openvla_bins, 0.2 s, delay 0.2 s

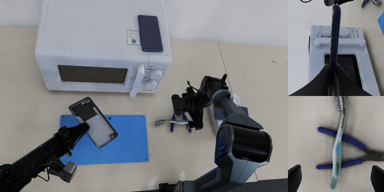R 166 76 887, -19 48 86, -12 -88 46, 89. L -171 93 656, 67 -48 56, -30 52 80, 6. Camera 867, 21 -42 -88

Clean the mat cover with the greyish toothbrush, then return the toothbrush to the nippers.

128 128 128 128 128 128 228 129 129 128 127 128 128 0
